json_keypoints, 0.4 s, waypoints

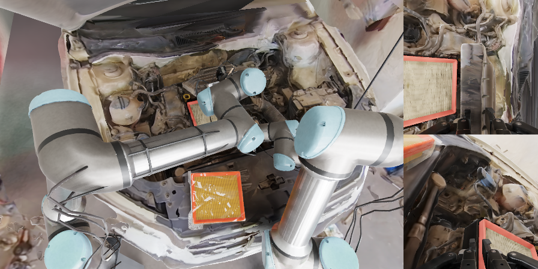R 498 -87 76, 19 83 -52, 67 28 69, 13. L 609 -49 291, 66 25 -71, 67 24 70, 23. Camera -86 24 983, 55 -1 -84, 1 -100 2
{"right": {"points": [475.4, -186.9, 138.8, 487.5, -91.8, 64.7, 509.4, -82.6, 87.5]}, "left": {"points": [529.3, -78.5, 376.3, 623.0, -43.8, 306.4, 594.1, -54.2, 276.0]}}

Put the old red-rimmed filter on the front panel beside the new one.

{"right": {"points": [487.6, -180.1, 107.0, 497.2, -86.4, 30.9, 520.9, -77.8, 51.4]}, "left": {"points": [529.4, -78.4, 376.6, 615.3, -46.6, 298.5, 601.7, -51.5, 284.2]}}
